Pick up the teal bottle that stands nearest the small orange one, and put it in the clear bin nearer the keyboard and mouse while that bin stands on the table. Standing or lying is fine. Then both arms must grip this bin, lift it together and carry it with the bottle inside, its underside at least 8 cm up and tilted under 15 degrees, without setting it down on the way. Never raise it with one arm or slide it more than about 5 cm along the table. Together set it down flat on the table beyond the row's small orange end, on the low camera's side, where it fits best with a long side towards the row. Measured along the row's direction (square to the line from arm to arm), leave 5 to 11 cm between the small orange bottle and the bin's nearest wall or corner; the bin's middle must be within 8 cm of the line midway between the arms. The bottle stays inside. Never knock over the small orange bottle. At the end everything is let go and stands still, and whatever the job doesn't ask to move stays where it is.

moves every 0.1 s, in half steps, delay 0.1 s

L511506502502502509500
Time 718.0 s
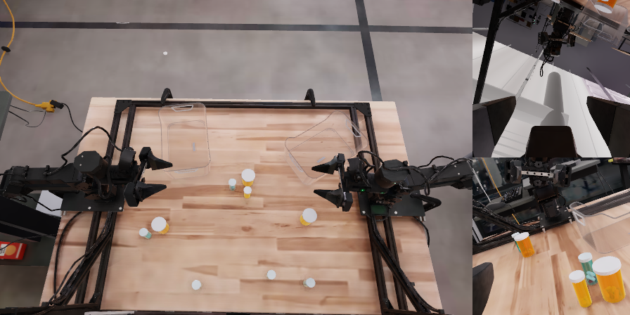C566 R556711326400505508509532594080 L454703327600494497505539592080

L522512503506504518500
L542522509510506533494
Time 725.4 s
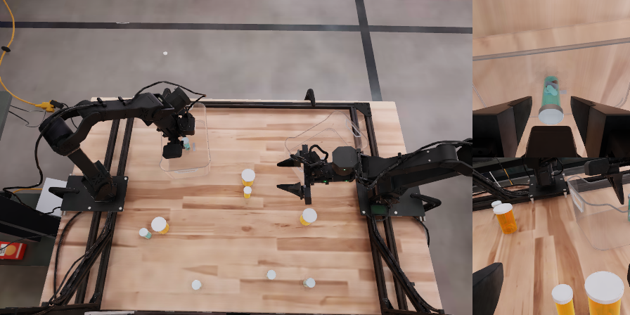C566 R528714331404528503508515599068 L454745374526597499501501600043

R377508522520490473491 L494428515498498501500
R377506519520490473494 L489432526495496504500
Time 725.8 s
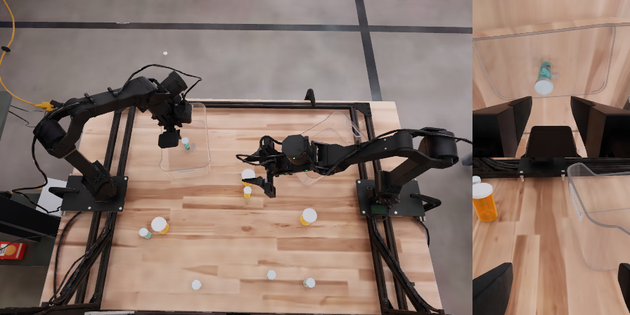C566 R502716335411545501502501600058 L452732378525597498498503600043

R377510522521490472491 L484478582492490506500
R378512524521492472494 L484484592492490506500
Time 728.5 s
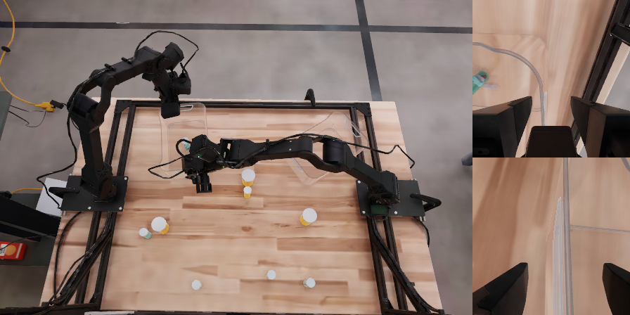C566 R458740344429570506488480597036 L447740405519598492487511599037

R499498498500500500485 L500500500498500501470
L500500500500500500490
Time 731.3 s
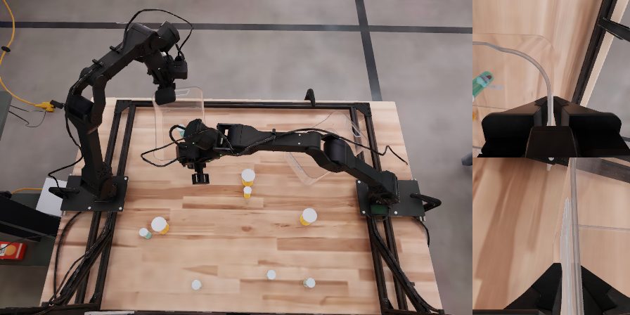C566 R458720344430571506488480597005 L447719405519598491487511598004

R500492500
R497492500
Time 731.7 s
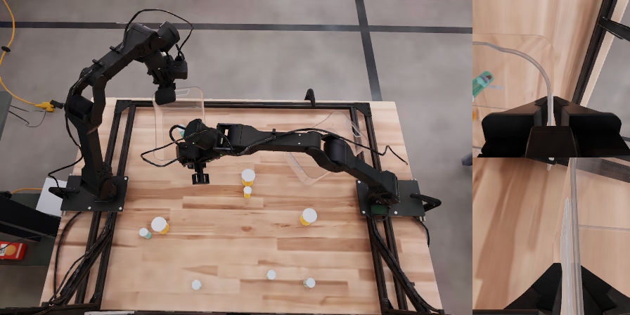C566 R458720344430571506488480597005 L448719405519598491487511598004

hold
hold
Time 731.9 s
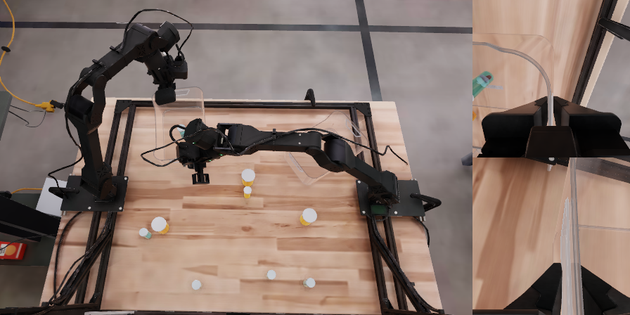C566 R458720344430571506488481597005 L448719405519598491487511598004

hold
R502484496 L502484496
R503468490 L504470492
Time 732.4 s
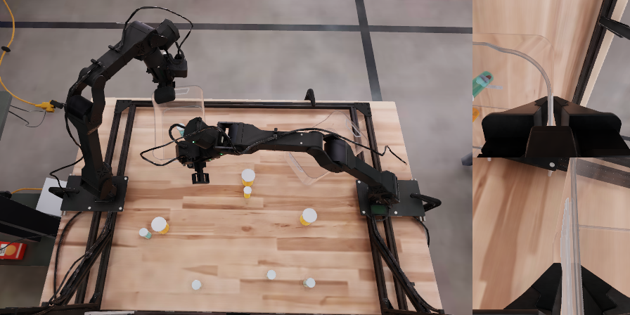C566 R459716343430571505487481597005 L448715403519598491486511598004

R555492419500482500496 L517490412498482501497
R568502414500472500496 L510498400498472501497
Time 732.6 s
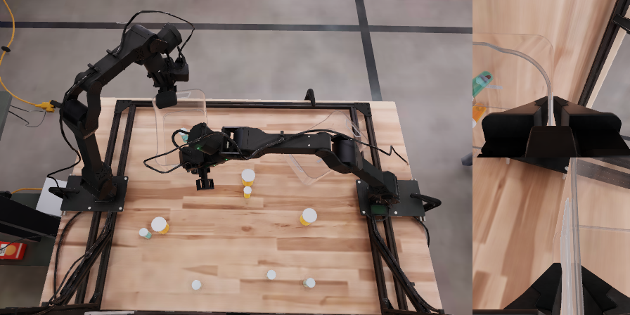C566 R463713336430571503484481597005 L450713395519598492483511598004

R580504420502462499496 L498504394500460500497
R585506429502456499496 L491504394499454498497
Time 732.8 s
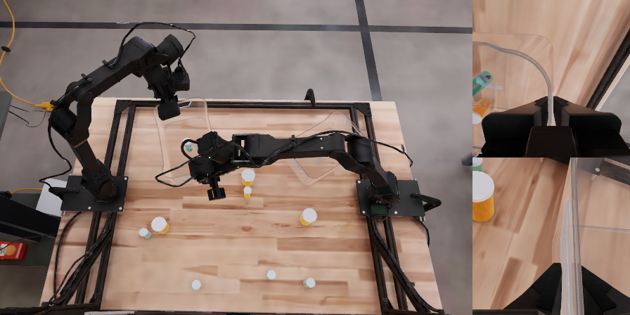C566 R471713327430571495474481595005 L451712385520598494472511595004

R581506442502452499496 L488502397499452498497
R577504450500450500496 L486502398498450501497
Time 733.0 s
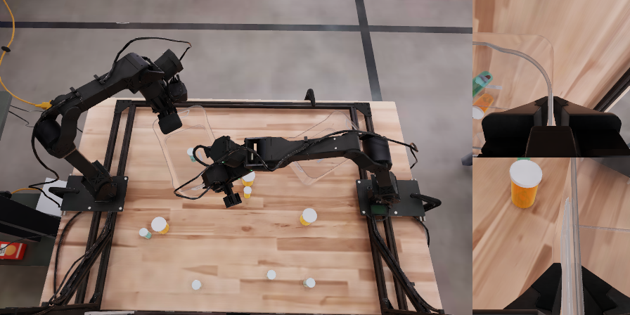C566 R479713320431571484459481589006 L450713374521598497457512590004

R576504455500450500496 L488502394498450501497
R574506459502450499496 L490502390498450501497
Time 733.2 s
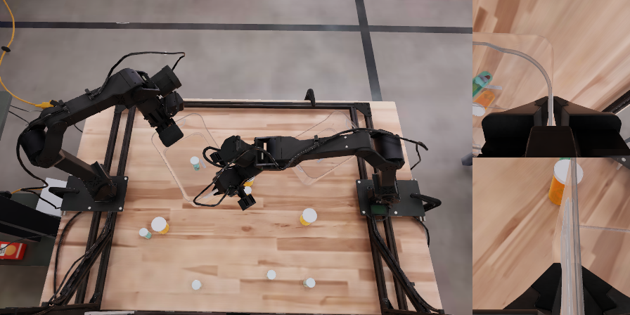C566 R487713315435571472444481581006 L449713364520598501442511581004

R571506462502452499496 L493502390500450500497
R568504464502452499496 L496500388500452500497
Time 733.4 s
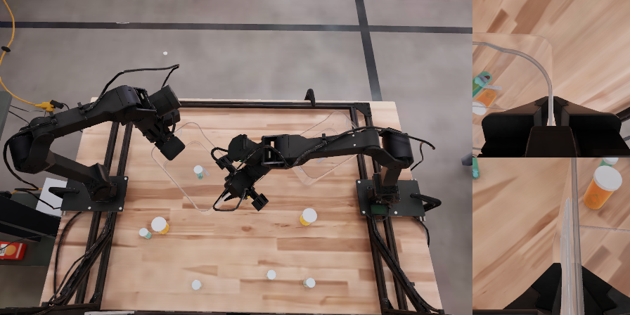C566 R494713311441571461431481570006 L449712352520598504429511570004

R563506468500452500496 L499502386498452501497
R558504471500454500496 L502502386498452501497
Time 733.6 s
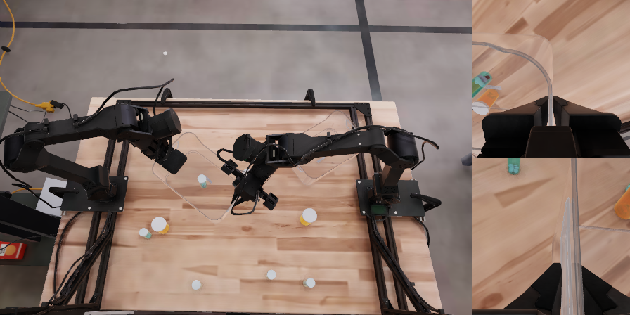C566 R500713308448571452420481558006 L449712341519598508419511557004

R554506475500454497496 L508502387500452500497
R549504476500454497496 L511500387501454502497
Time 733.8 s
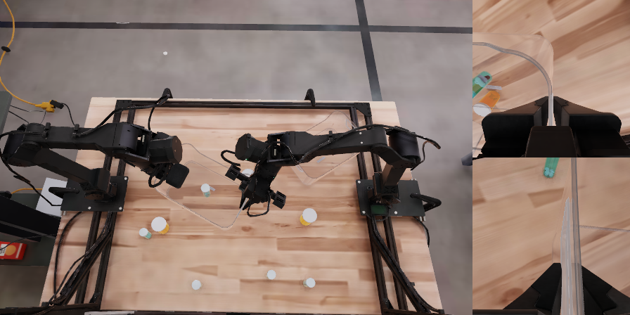C566 R506713305457570444412481544006 L450713329517598510410511543004

R545504474499458498496 L516500388501456502497
R543504470499462498496 L519500388498460501497
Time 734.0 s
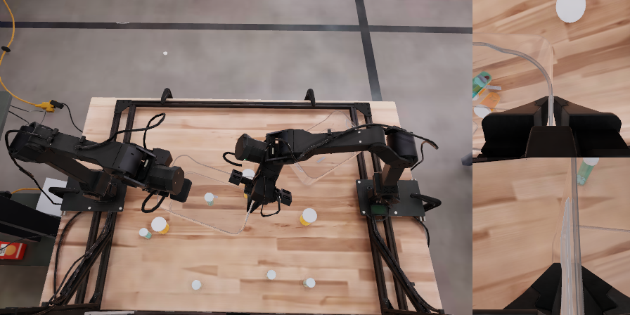C566 R511712302466571438406481529006 L452713317515598514405511529004

R542504459499466498496 L525500389498466501497
R541504452499470498496 L531498392500470500497
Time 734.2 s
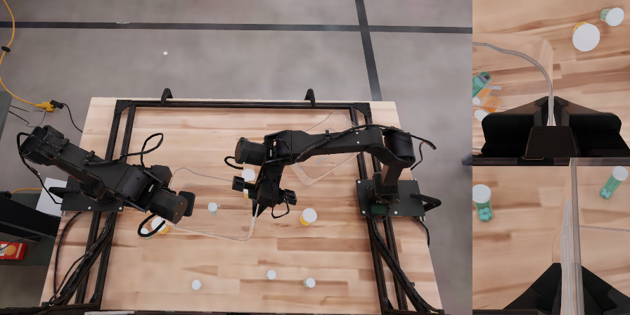C566 R515712299475570434403481517006 L454713306513598515402511516004

R536522448499478498496 L530518403500478500497
R533540448499484498496 L528536417500484500497
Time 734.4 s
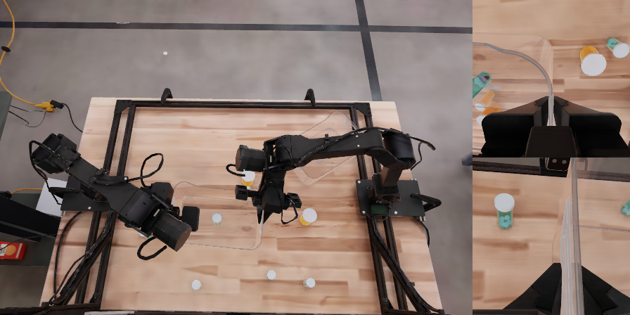C566 R518713294481570431402481508006 L457713295512598516401511506004

R521572464499492498496 L516570451500492503497
R508594481 L508592477
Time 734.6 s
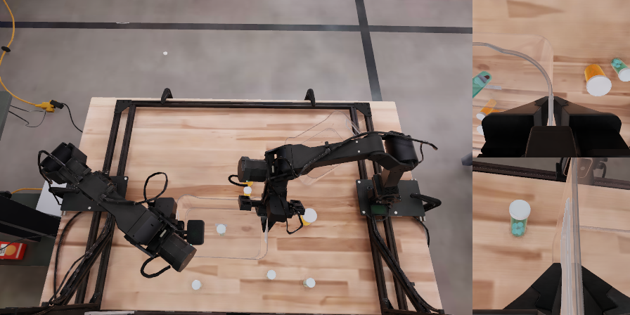C566 R521718289484570430402481503006 L460718288511598517401511502004

R502594493 L499592496
R502580499 L499578498
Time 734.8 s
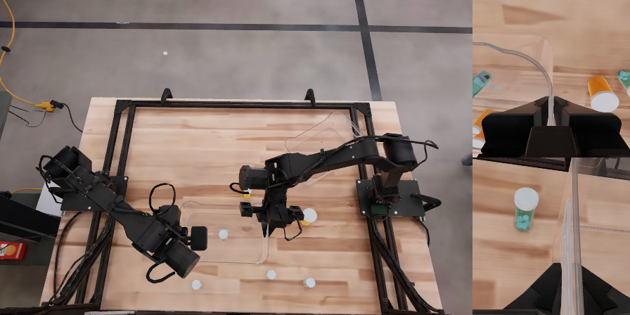C566 R522727288485570430402481502006 L461727286511598517401511501004

R503558500 L498556501
R503542500 L497542502
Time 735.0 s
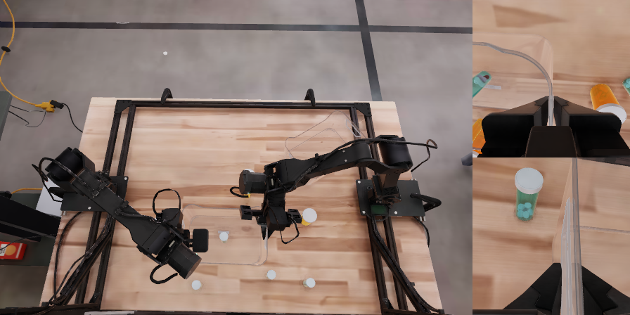C566 R522734288485570430402481502006 L461734286511598517401511501004

R502532499 L496532501
R502530499 L497530500
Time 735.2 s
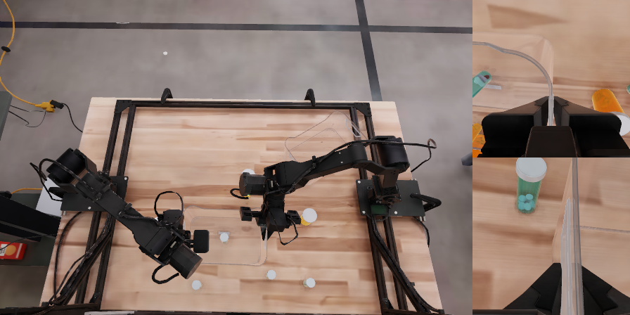C566 R522738288485570430402481503006 L461738286511598517401511501004

R504518499 L496518501
R504508499 L496508501
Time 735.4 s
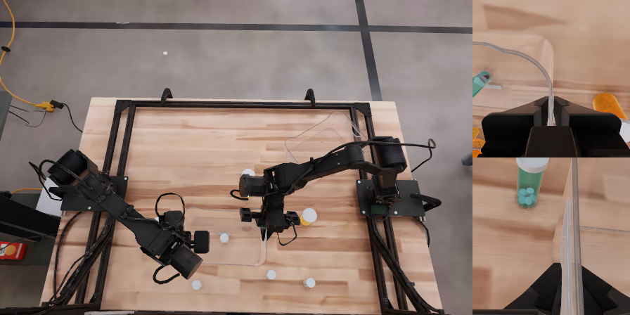C566 R522740288485570430402481502006 L461740286511598517401511501004

R503506500 L497504502
R503508500 L497504502
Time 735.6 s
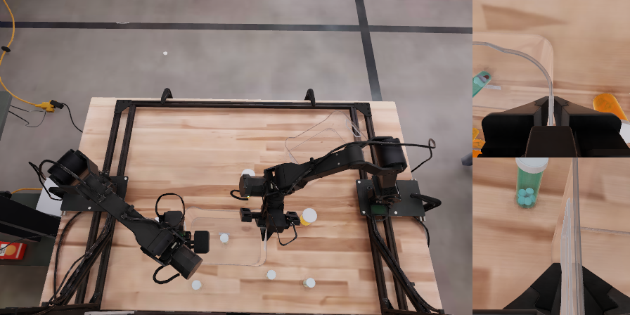C566 R522740288484570430402480502006 L461740286511598517401511501004

R503506500 L497504502
R503506500 L496504501
R504506499 L496504501
R503504500 L495504504
R501502502500500500532 L498502501501500502531
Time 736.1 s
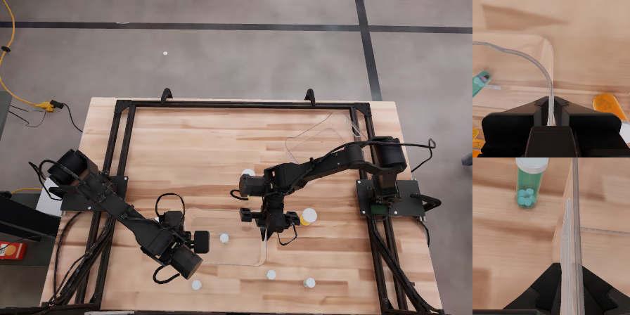C566 R522740288484570430402480502006 L461740286511598517401511501004

R498500501500500500532 L500500500500500500531
R500502500500500500524 L499500498500500500523
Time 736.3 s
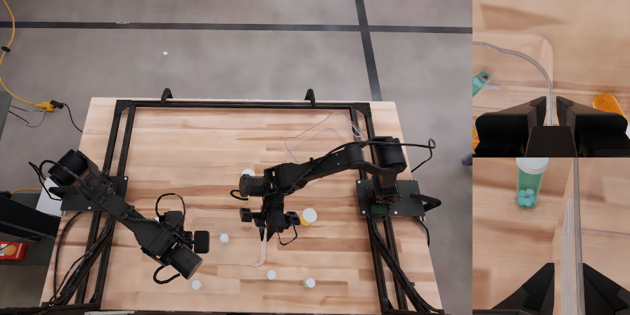C566 R522740287484569430402480502022 L461741286510598517401510501020

R500502500502500499506 L500500500500500500505
R506486508 L497482500
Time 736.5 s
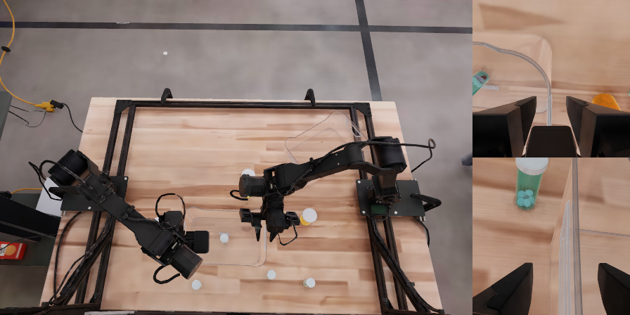C566 R522740287484569430402479502036 L461741286510598517401510501033

R509468516 L496466498
R513442528 L492436496
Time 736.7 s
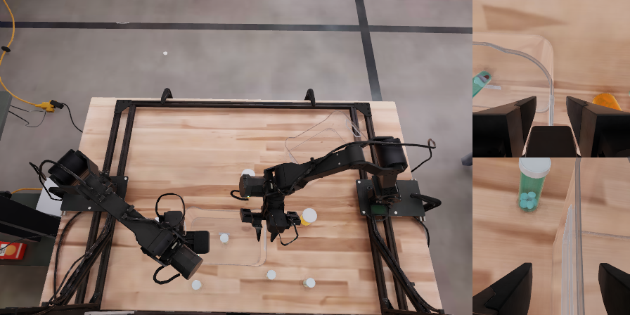C566 R523738288485570430402480501037 L461739286510598517401510501033

R518424534 L487416492
R519418546 L487404490
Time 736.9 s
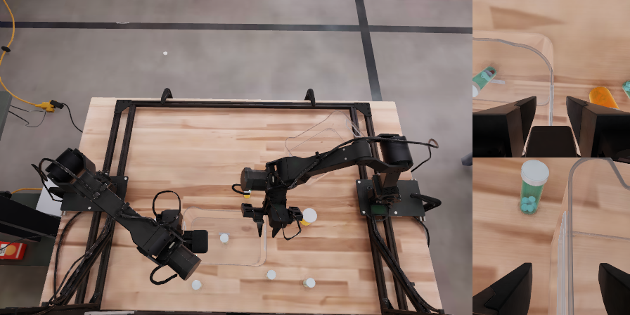C566 R524731290485570430402480501037 L460732286510598517401510501033

R521424554 L489406488
R514444549 L491428492
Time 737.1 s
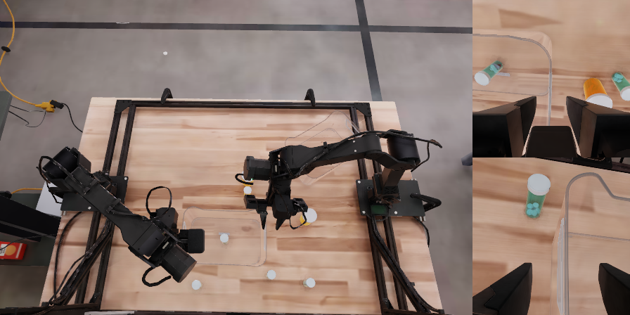C566 R525723295485570430402480501037 L459722284510598517401510501033

R512462536 L492448493
R506484518 L495476496
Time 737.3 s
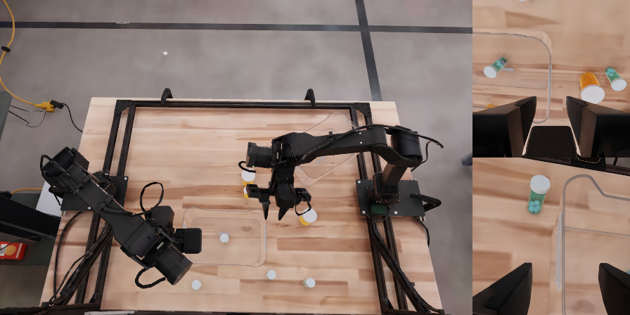C566 R527718300485569430402479501037 L458715284510598517401510501033

R503496508 L497492500
hold
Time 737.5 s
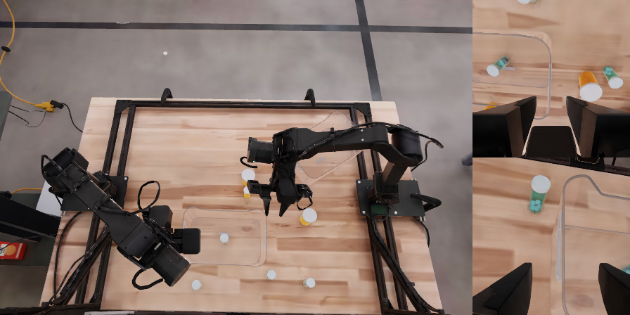C566 R527716301485569430402479501037 L458713283510598517401510501033

hold
hold
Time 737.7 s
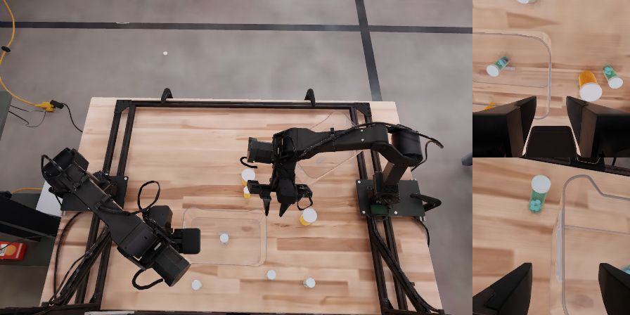C566 R527716301485569430402479501037 L458713283510598517400510501033

hold
hold
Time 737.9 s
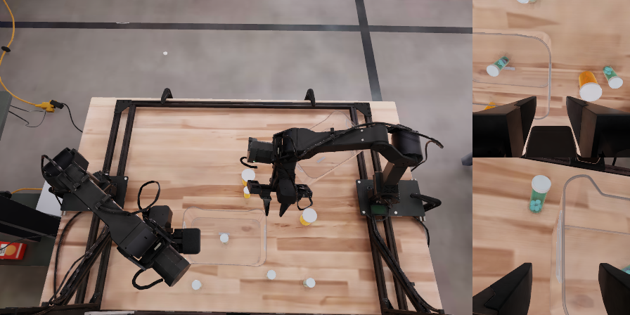C566 R527716301485569430402480501037 L458713283510598517400510501033

hold
hold
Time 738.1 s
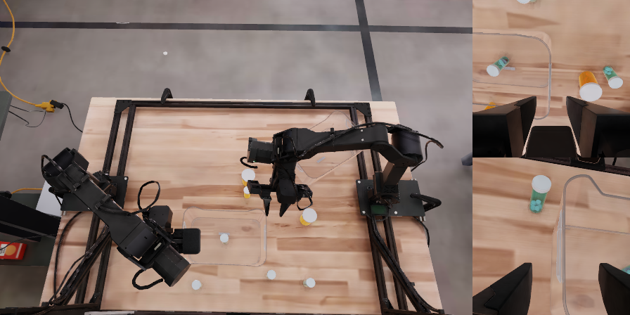C566 R527716301485569430402480501037 L458713283510598517401510501033

hold
hold
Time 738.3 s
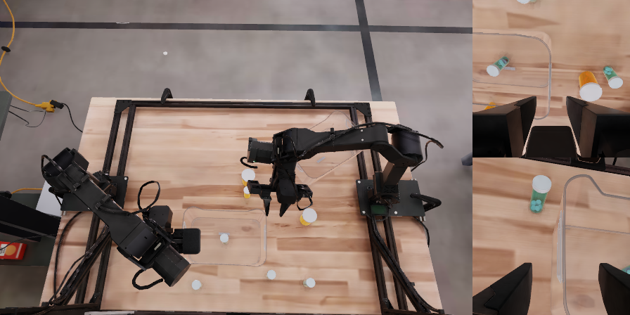C566 R527716301485569430402480501037 L458713283510598517401510501033

hold
hold
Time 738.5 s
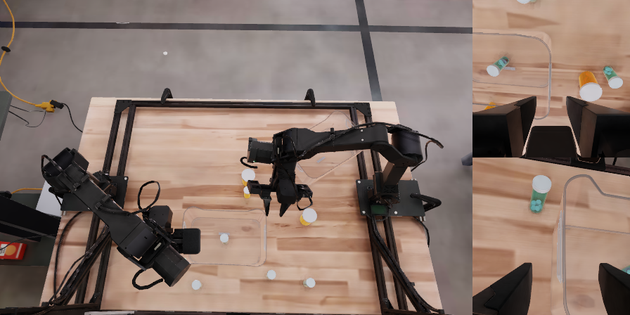C566 R527716301485569430402480501037 L458713283510598517401510501033

hold
hold
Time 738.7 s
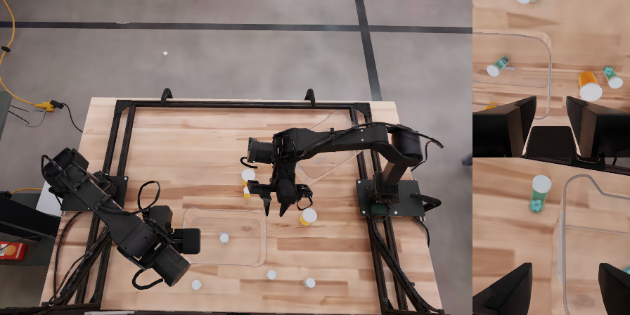C566 R527716301485569430402480501037 L458713283510598517401510501033

done
